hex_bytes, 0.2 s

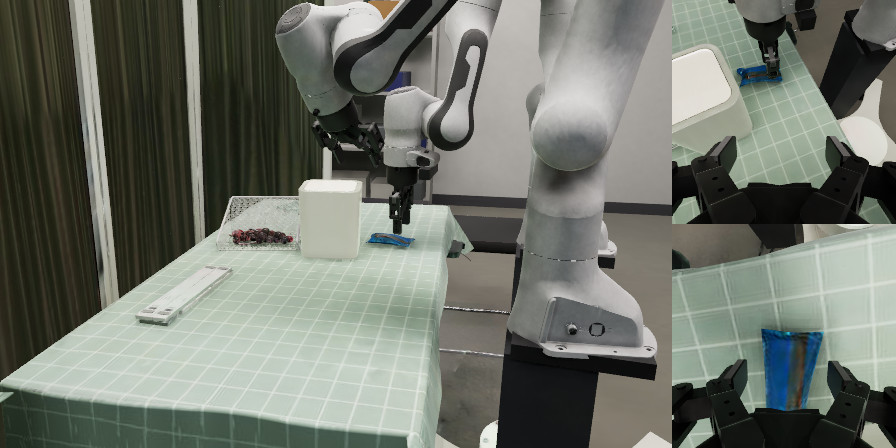R 164 391 1399, 3 100 6, -37 7 -93, 67. L 44 189 1165, 35 79 51, 83 0 -56, 75. Camera 446, 0 27 96, 100 0 0

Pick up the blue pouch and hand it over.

7FE7FE80B80080080035C7FD8047FF8008008001DA
